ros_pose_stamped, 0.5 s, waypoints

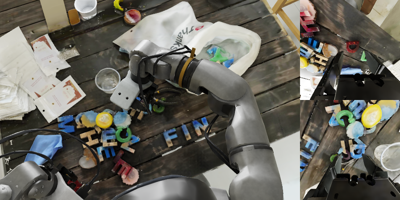R 302 -41 47, -17 18 -97, 81 59 -3, 50. L 147 193 60, -10 -5 -99, -51 86 1, 51. Camera 84 4 701, 30 -11 -95, -34 -94 0
right_pose: {position: {x: 0.3025, y: -0.0408, z: 0.0466}, orientation: {x: -0.449, y: -0.885, z: -0.044, w: 0.118}}
right_gripper: {position: 0.0504}
left_pose: {position: {x: 0.1468, y: 0.1930, z: 0.0599}, orientation: {x: 0.263, y: -0.963, z: 0.009, w: 0.057}}
left_gripper: {position: 0.0513}

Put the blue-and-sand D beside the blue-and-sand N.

right_pose: {position: {x: 0.3090, y: -0.0346, z: 0.0506}, orientation: {x: -0.447, y: -0.885, z: -0.052, w: 0.117}}
right_gripper: {position: 0.0502}
left_pose: {position: {x: 0.1472, y: 0.1925, z: 0.0597}, orientation: {x: 0.263, y: -0.963, z: 0.010, w: 0.059}}
left_gripper: {position: 0.0512}
